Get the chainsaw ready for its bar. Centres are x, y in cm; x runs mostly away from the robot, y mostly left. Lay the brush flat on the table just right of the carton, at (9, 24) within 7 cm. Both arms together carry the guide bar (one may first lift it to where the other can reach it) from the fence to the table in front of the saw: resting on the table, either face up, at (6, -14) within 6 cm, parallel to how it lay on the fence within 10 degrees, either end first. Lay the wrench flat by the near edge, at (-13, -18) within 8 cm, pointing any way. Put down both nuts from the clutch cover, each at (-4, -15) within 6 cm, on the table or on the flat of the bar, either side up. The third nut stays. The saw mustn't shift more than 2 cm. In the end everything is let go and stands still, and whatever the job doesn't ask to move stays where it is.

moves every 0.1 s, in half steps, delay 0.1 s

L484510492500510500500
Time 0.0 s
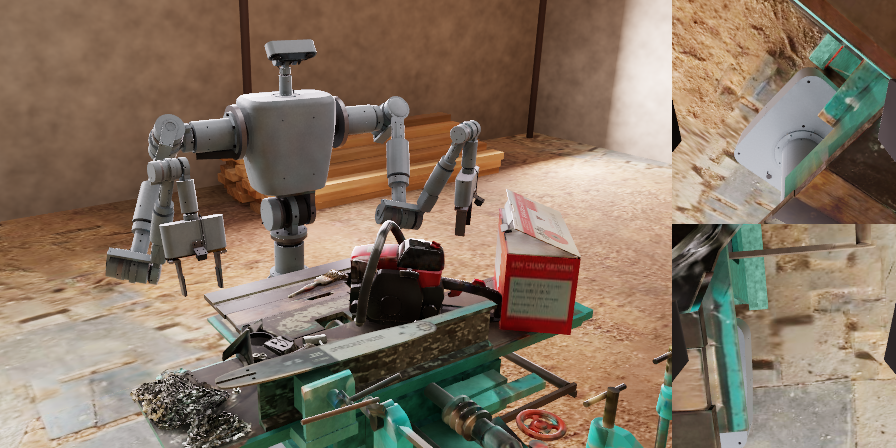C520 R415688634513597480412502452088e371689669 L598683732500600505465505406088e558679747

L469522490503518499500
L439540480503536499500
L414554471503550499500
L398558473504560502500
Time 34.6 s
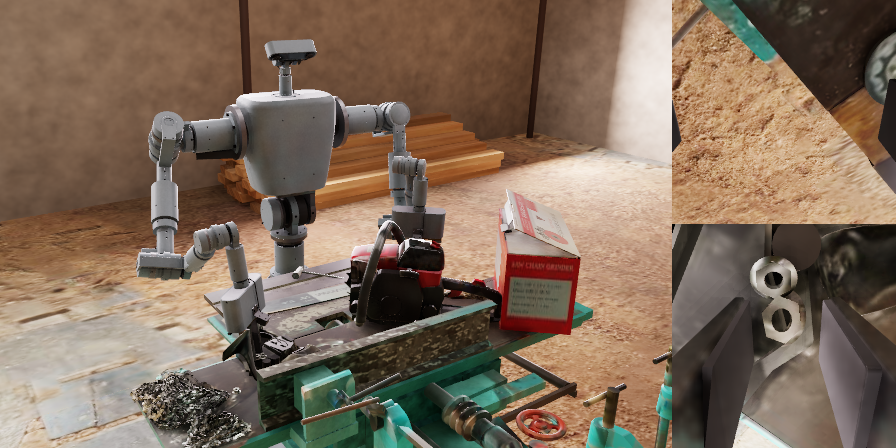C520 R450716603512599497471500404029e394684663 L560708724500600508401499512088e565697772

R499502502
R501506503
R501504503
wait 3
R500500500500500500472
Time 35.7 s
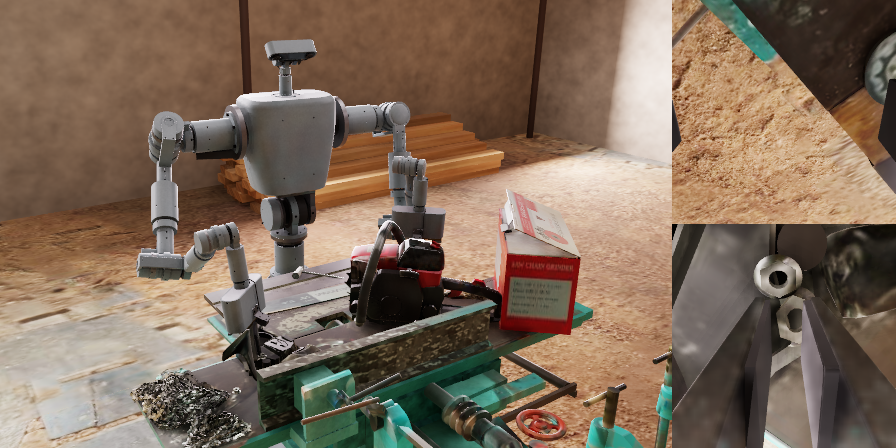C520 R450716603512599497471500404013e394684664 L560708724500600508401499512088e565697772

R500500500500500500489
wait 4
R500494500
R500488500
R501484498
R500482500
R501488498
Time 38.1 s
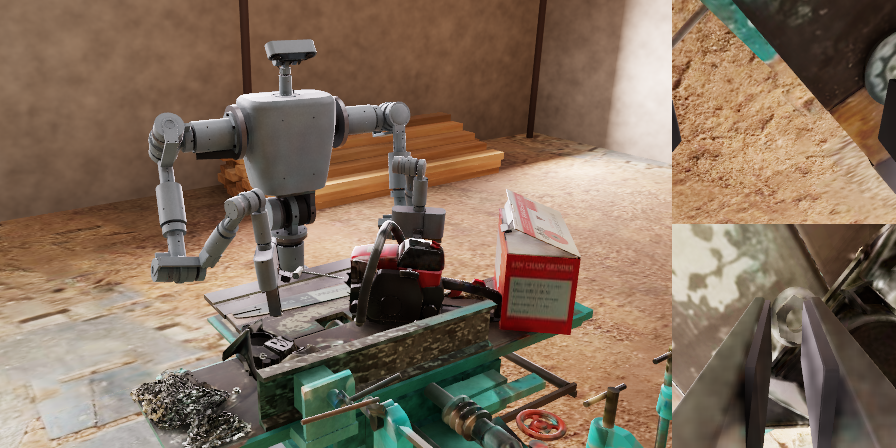C520 R462707648512599501508500400013e401692678 L560708724500600508401499512088e565697772

R535516633500468500490
R534516631500470500490
R534518635500468500490
R535518633500468500490e516516551
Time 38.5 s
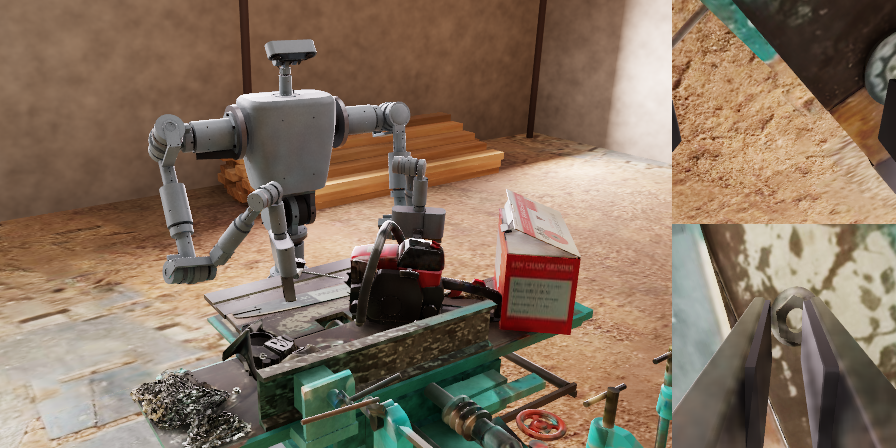C520 R469711673511599503528500404013e404697689 L560708724500600508401499512088e565697772

R533516632500468500490e517514550
R533516634500468500490
R531522627501470498490
R530528624503472499490
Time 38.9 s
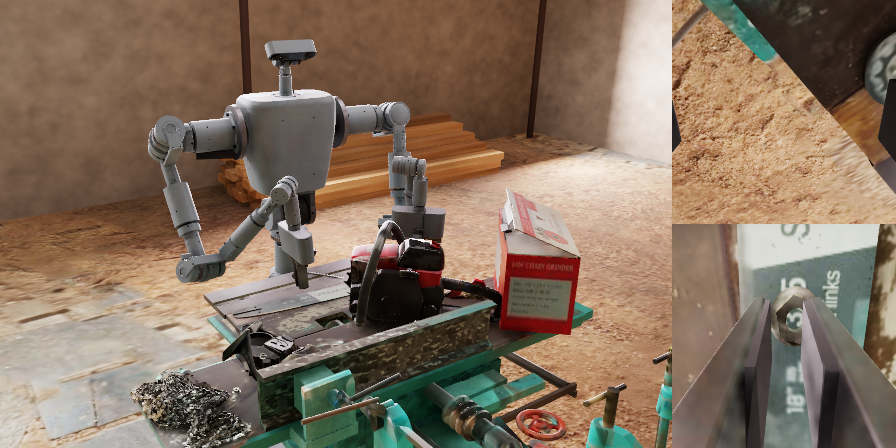C520 R476714701510599506550500413013e408700700 L560708724500600508401499512088e565697772

R520530589502480501490
R514534564500486500490e493506515
R505530531500492500490e488504497
R499522511
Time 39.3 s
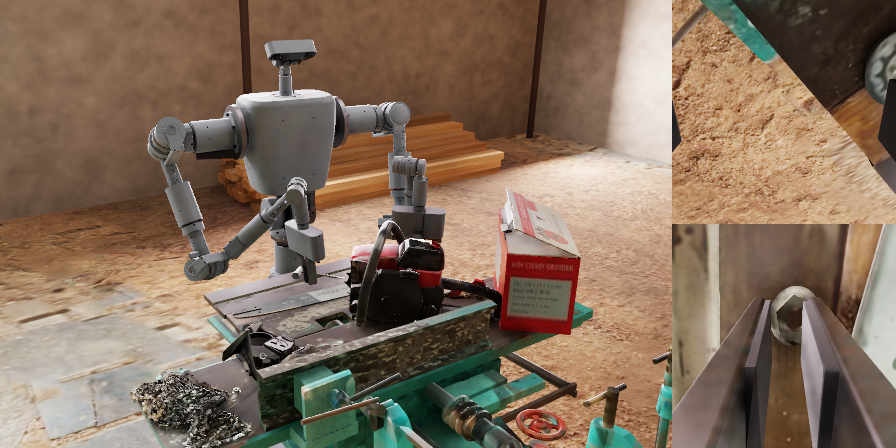C520 R480721719510599508561500421013e408701708 L560708724500600508401499512088e565697772

R499512502
hold
hold
hold
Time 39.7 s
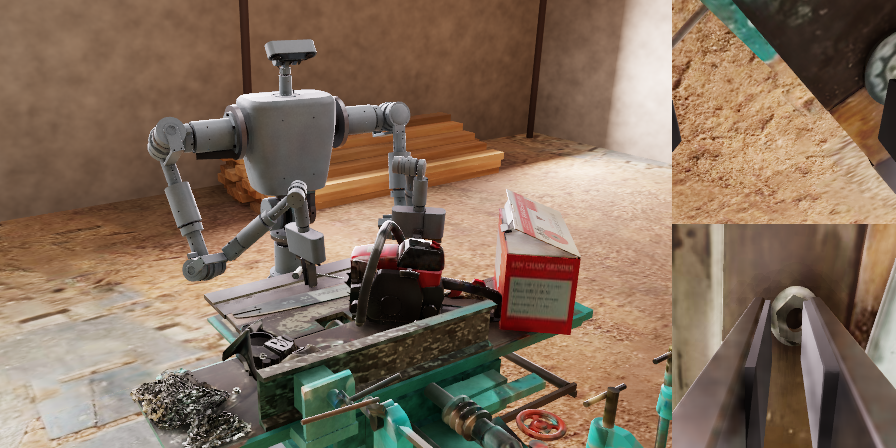C520 R480723719510599508561500421013e407702707 L560708724500600508401499512088e565697772

R500500500500500500519
R500500500500500500519
R500500500500500500510
hold
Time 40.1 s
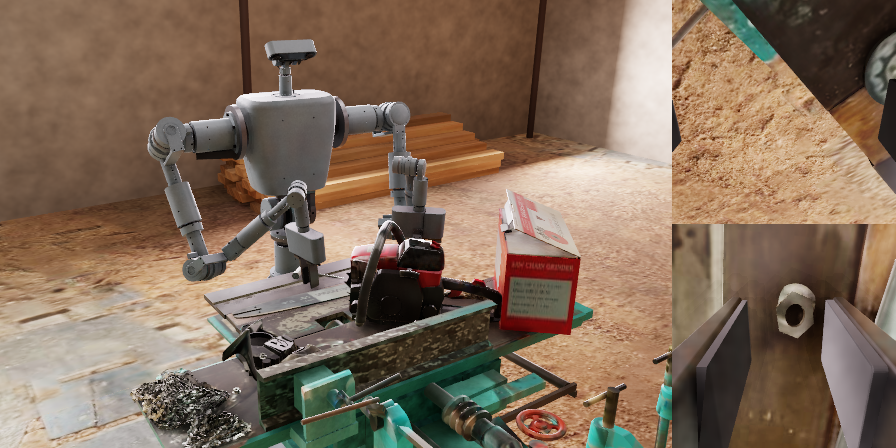C520 R480723719510599508561500421031e407702707 L560708724500600508401499512088e565697772

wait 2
R498480495
R495462487
R489446447497498503500
R483436413496496505500
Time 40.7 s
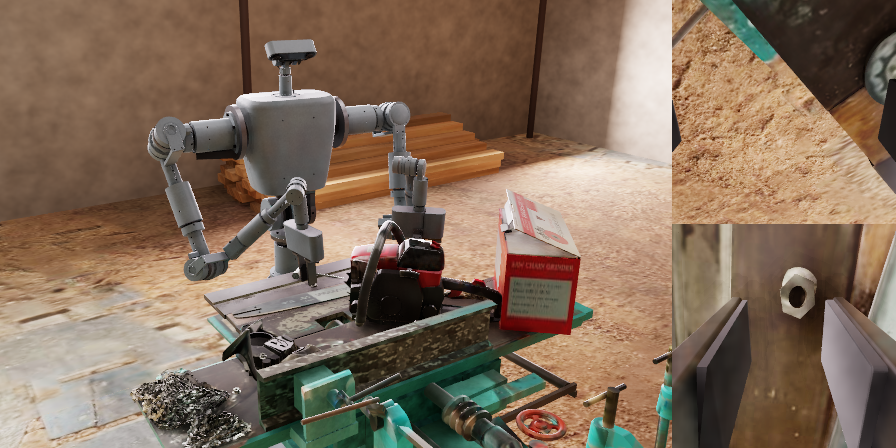C520 R478717715507599508563501422031e409700702 L560708724500600508401499512088e565697772

R481446383493496506500
R480462367490496507500e499460394
R478472362492496507500e484458391
R475476358492494507500
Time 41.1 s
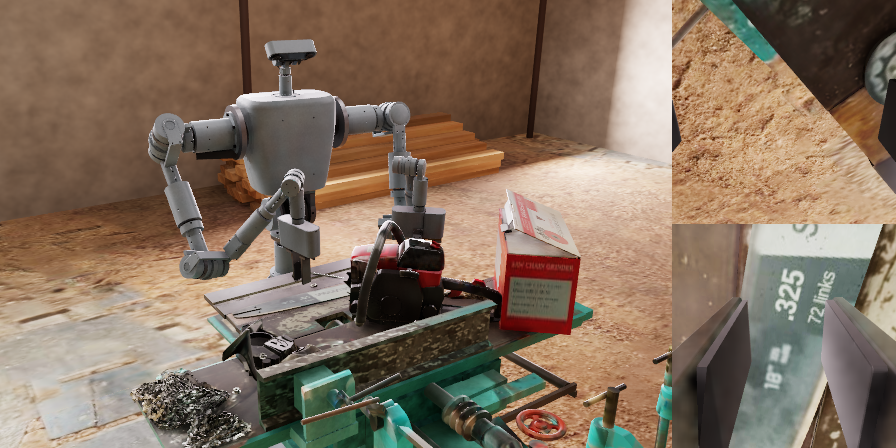C520 R474708693503600503565500424031e412693687 L560708724500600508401499512088e565697772

R474480360492494507500
R474482360492496507500
R473484359492496507500
R472486361494496508500
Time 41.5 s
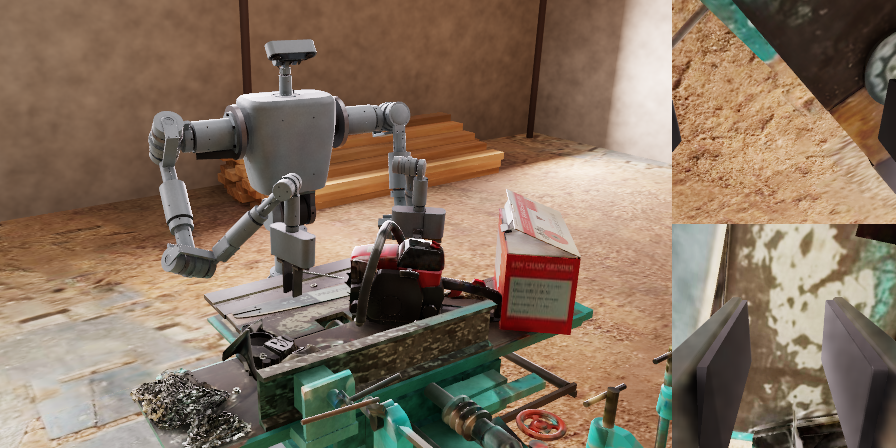C520 R469705664497600498569500428031e406684668 L560708724500600508401499512088e565697772

R472488361494496508500
R473488359492496507500
R472488361492496507500
R469488362492496507500
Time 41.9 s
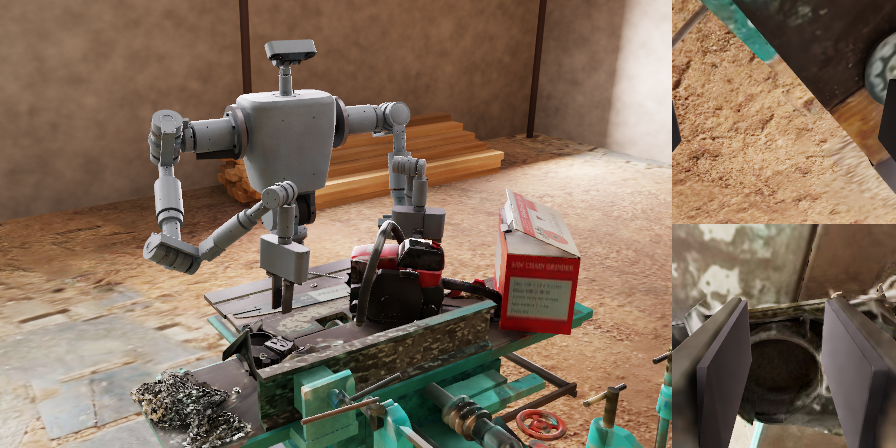C520 R464703634492599494572501431031e400674654 L560708724500600508401499512088e565697772

R469492371492498507500e488464468
R472496379493498506500e498470477
R484508420497498503500
R490514451497500503500
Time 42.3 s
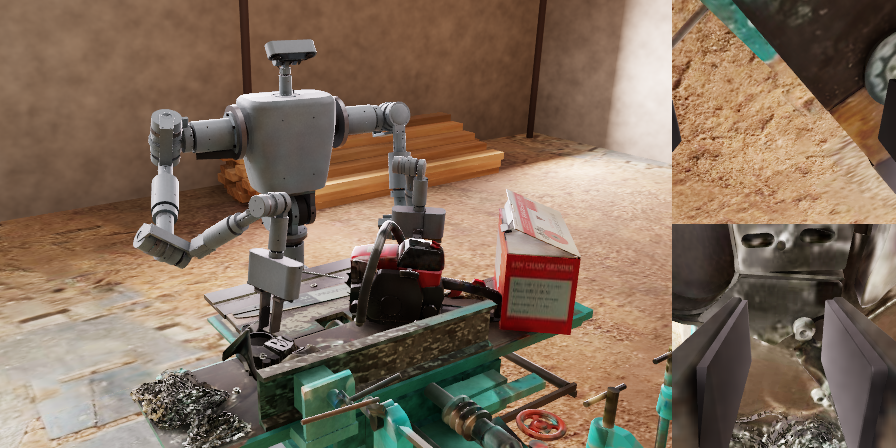C520 R458702609488599488574501433031e397667647 L560708724500600508401499512088e565697772

R495508478
R498502495
Re506506507
hold
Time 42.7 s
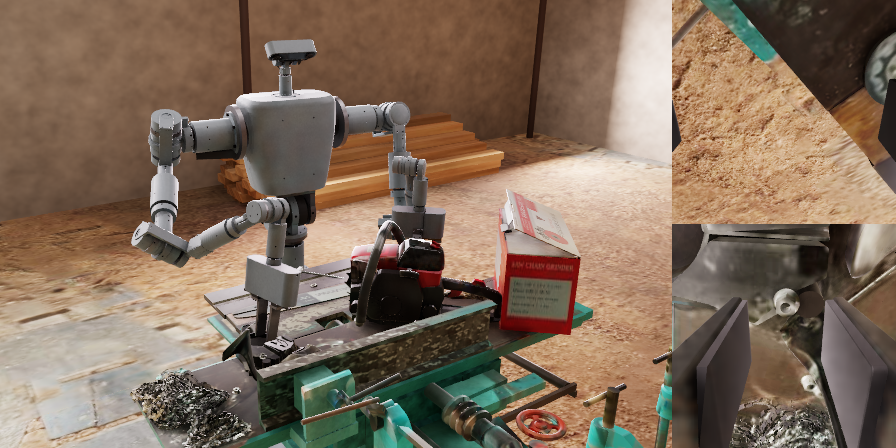C520 R457703604487598487574501433031e397666646 L560708724500600508401499512088e565697772

hold
hold
hold
hold
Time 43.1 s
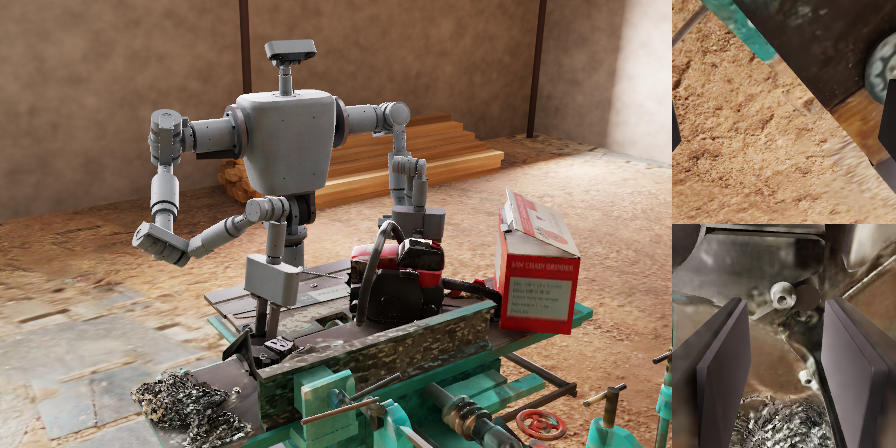C520 R457703604487598486574500433031e397666647 L560708724500600508401499512088e565697772

R500512500
R499524497
R497542497
R495554496
R493544497e502530525
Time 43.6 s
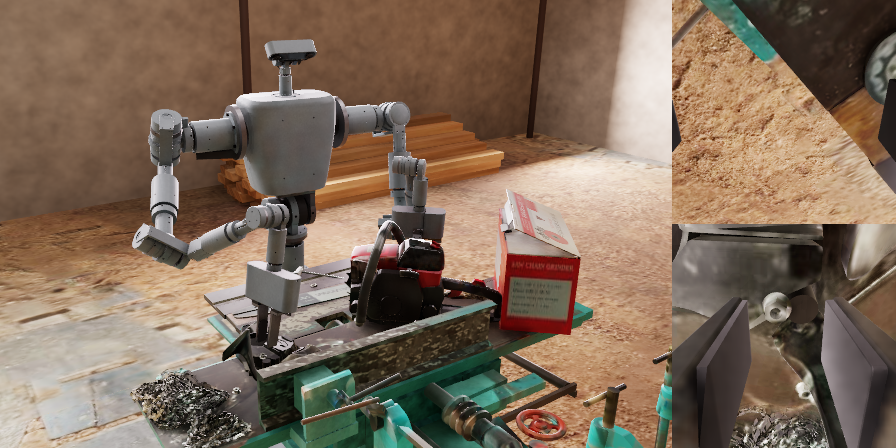C520 R458710603488598486574500433031e396669649 L560708724500600508401499512088e565697772

R495530497e507524523
R499520502
R498514499
R498510499
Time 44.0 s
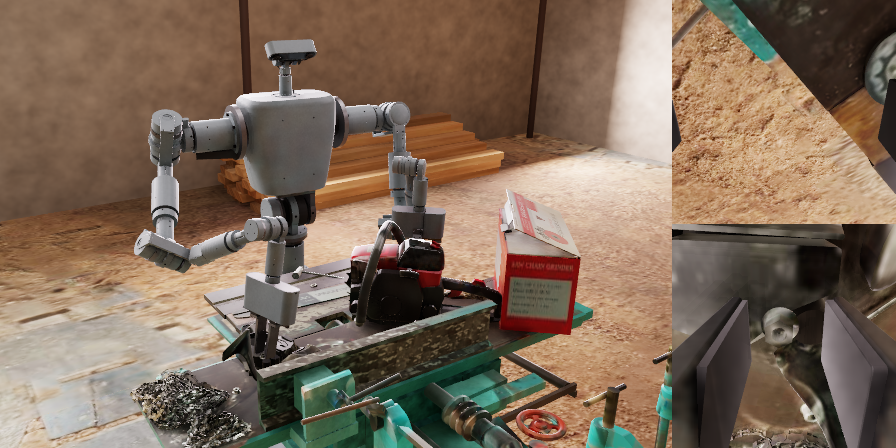C520 R456715602487598486574500433031e396672651 L560708724500600508401499512088e565697772

R498508499
R500504500
Re507508508
Re507506508
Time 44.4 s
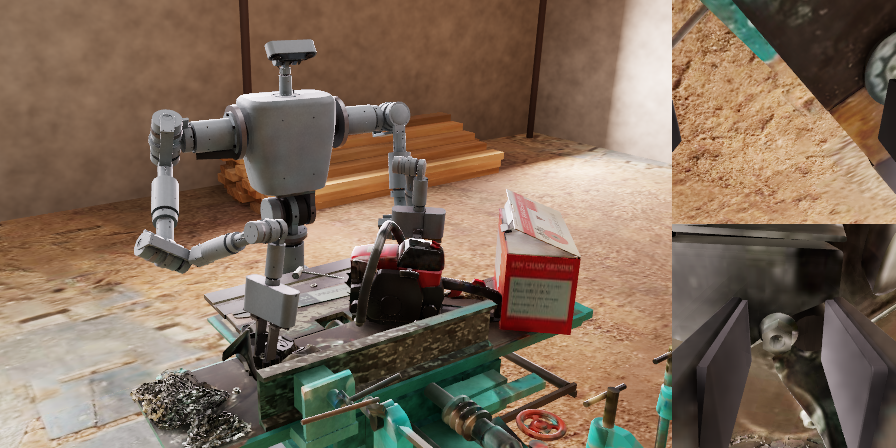C520 R456716602487598486574500433031e396673652 L560708724500600508401499512088e565697772

hold
hold
hold
R500500500500500500469
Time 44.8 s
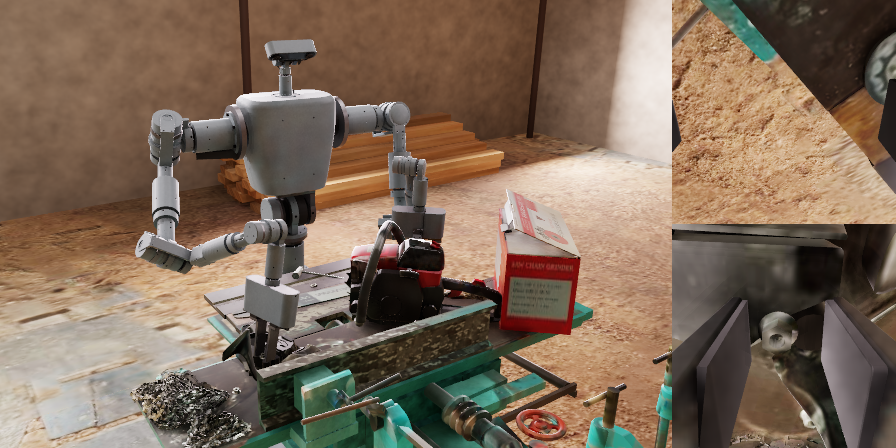C520 R456716602487598486574500433031e397673653 L560708724500600508401499512088e565697772

R500500500500500500469
R500500500500500500486
R500500500500500500489
R500500500500500500489
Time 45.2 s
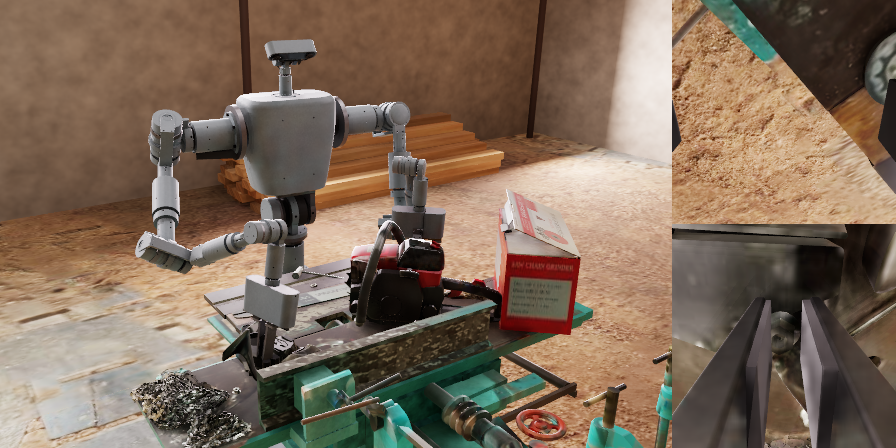C520 R456716602487598486574500433012e397673653 L560708724500600508401499512088e565697772

R500500500500500500489
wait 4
R502480505
R505460513
R520456558
R532460597500504500490
R540482622500504500490
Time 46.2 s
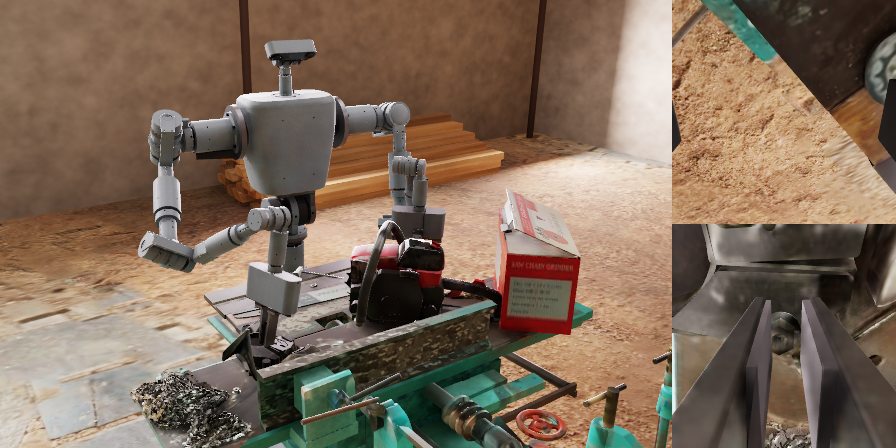C520 R459708614486598487573501432012e401675656 L560708724500600508401499512088e565697772

R544500633500504500490e547542561
R544508637500504500490e549542569
R545510640502504501490
R542508638500504500490
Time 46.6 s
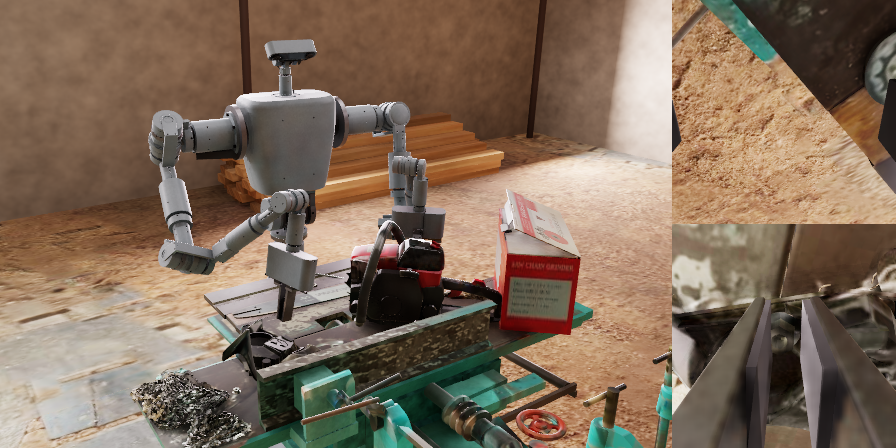C520 R468708642485598488570502428012e410682668 L560708724500600508401499512088e565697772

R543510639500504500490
R542512638500504500490
R541512636501504498490
R541512640501504498490
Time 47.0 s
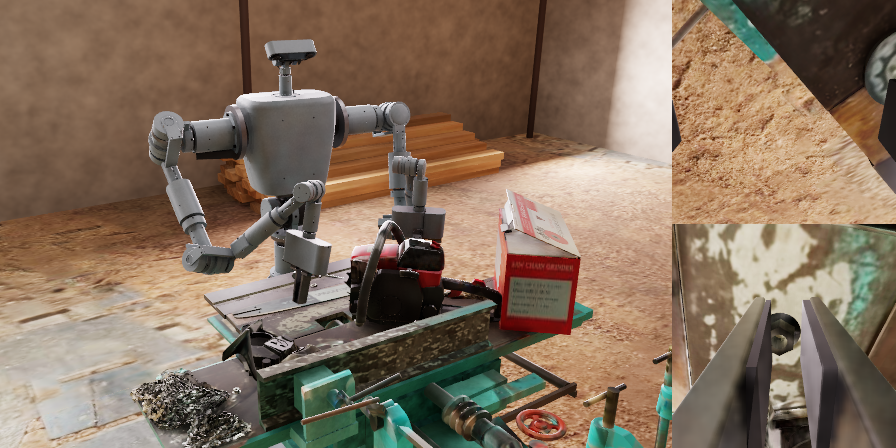C520 R475710667485598488567501426012e419687681 L560708724500600508401499512088e565697772

R541514640500504500490
R541516640500504500490e537508572
R538516641501504498490e533504571
R534518631501504498490
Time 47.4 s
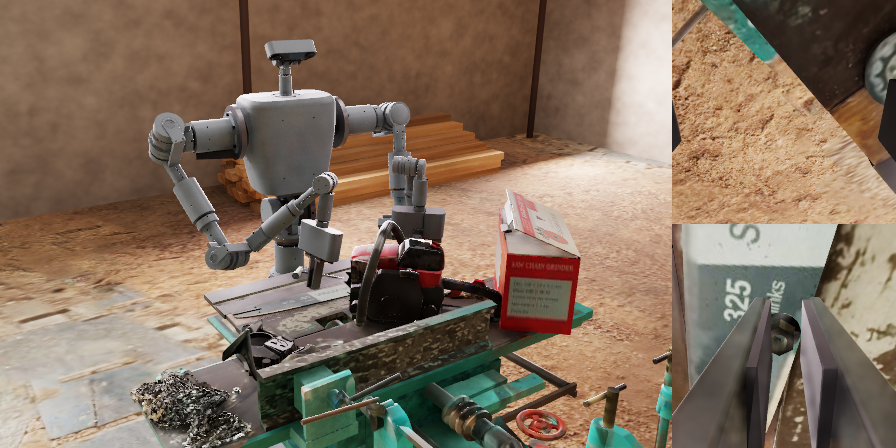C520 R485714700485598488564500423012e428690700 L560708724500600508401499512088e565697772

R535524633500504500490
R527530603
R518534570501500498490e504504530
R507530536e497504503
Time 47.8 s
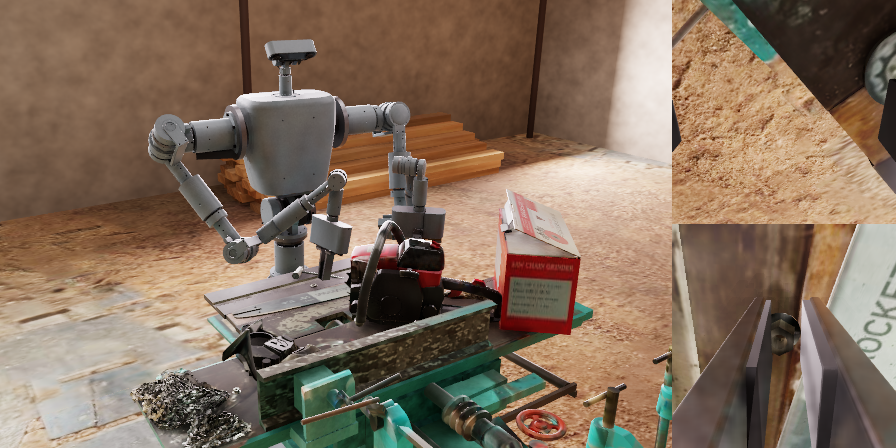C520 R490719721486598488562500422012e432691713 L560708724500600508401499512088e565697772

R503522512
R501512503
hold
hold
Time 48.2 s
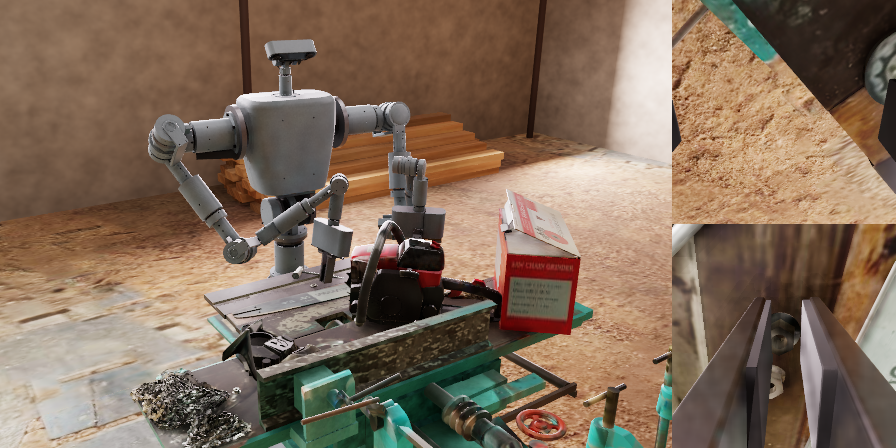C520 R491722724486598489562500422012e431692714 L560708724500600508401499512088e565697772

hold
hold
R500500500500502500517
R500500500500502500517
R500500500500500500509
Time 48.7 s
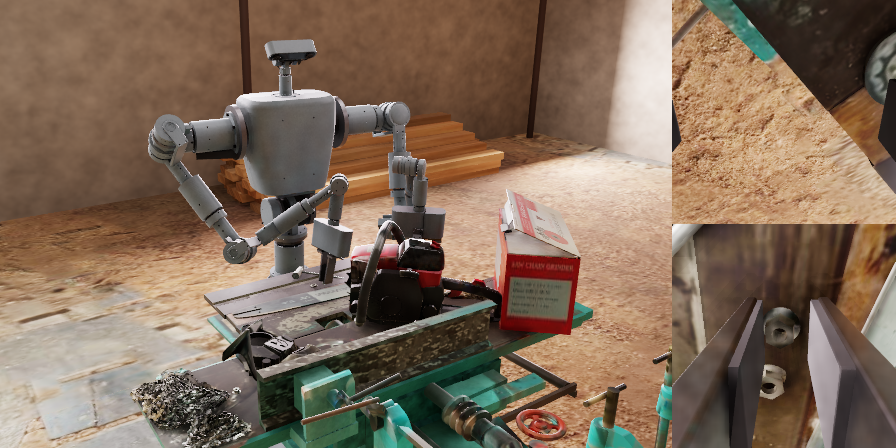C520 R491723724486598489562499421029e431692714 L560708724500600508401499512088e565697772

hold
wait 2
R498482499
R496464498
R488438488
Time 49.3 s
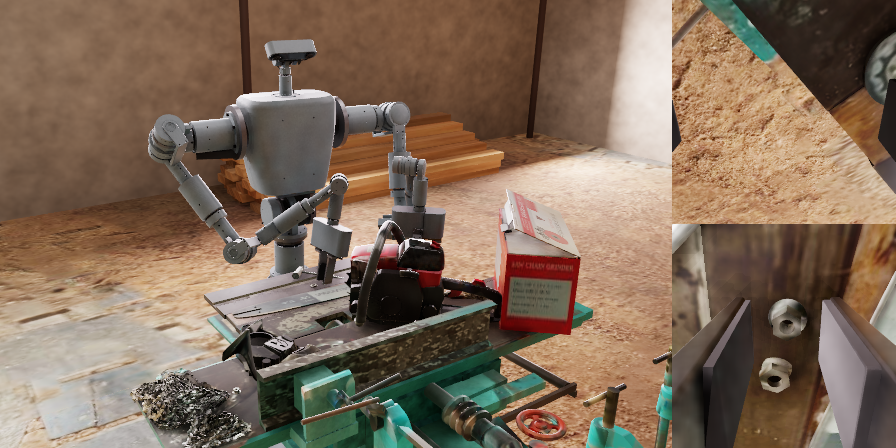C520 R490721724485598489561500421029e431691713 L560708724500600508401499512088e565697772

R477418478e527472460
R480434477e520476456
R483460479
R490480489
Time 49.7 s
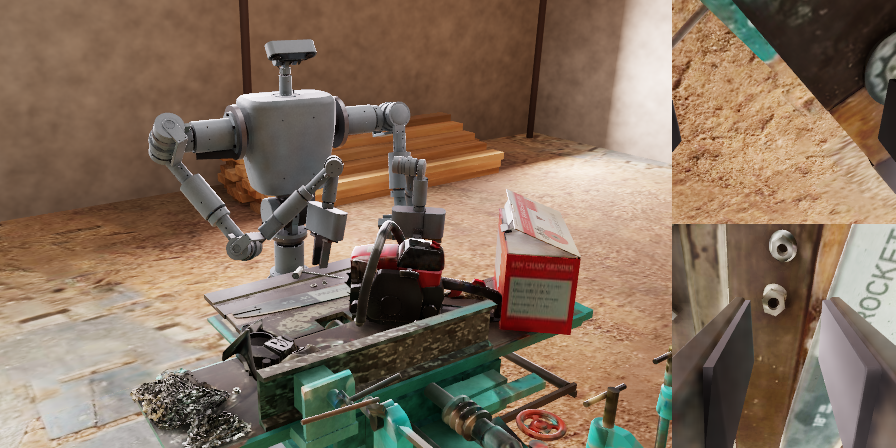C520 R486707720486598488562500421029e435687708 L560708724500600508401499512088e565697772

R499496497
hold
hold
hold
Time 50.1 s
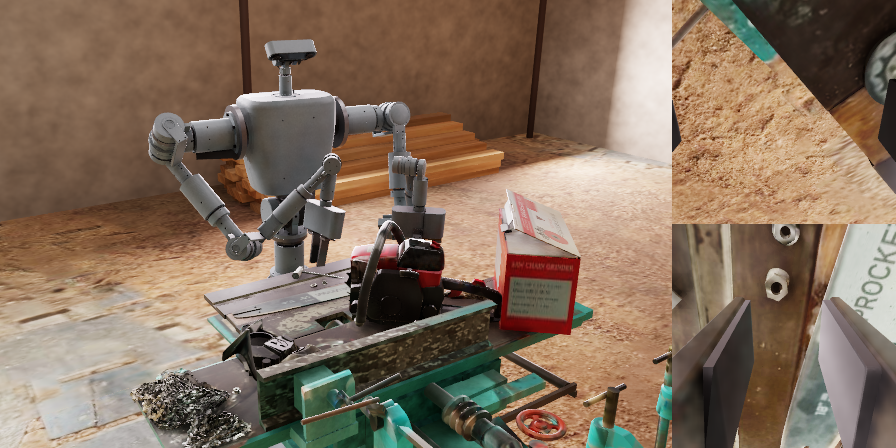C520 R485706719485598489561500421029e435687707 L560708724500600508401499512088e565697772

hold
hold
hold
hold
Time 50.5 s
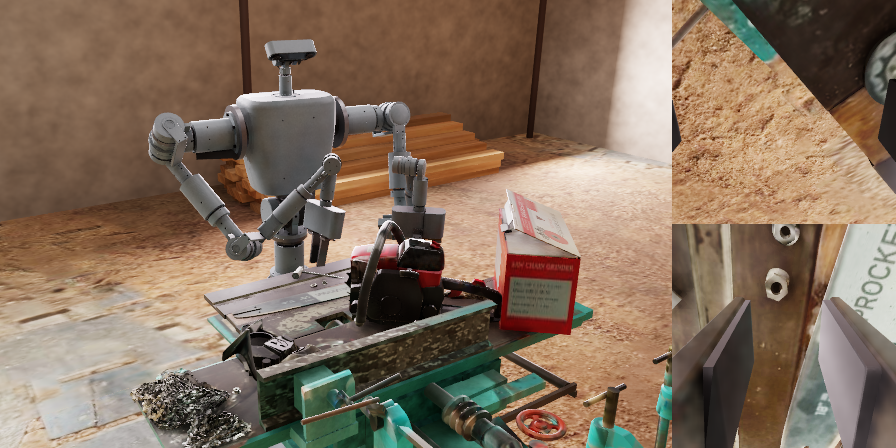C520 R485706719485598489561500421029e435687707 L560708724500600508401499512088e565697772

hold
hold
hold
hold
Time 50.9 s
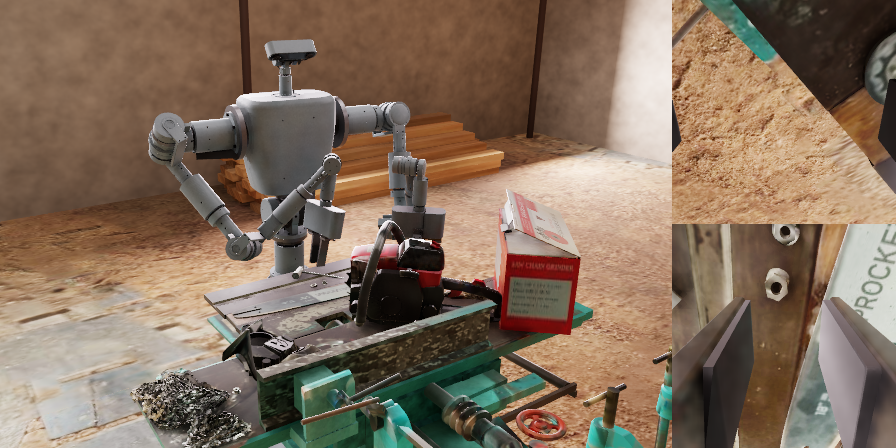C520 R485706719485598489561500421029e435687707 L560708724500600508401499512088e565697772

hold
hold
hold
hold
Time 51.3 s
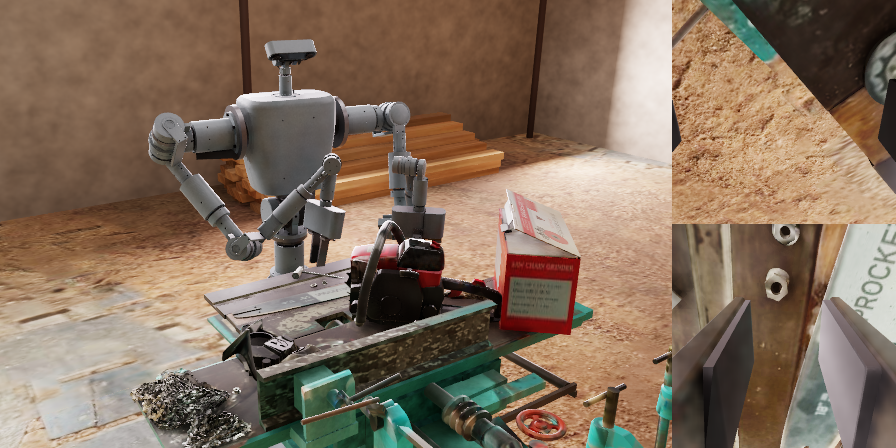C520 R485706719485598489561500421029e435687707 L560708724500600508401499512088e565697772

done
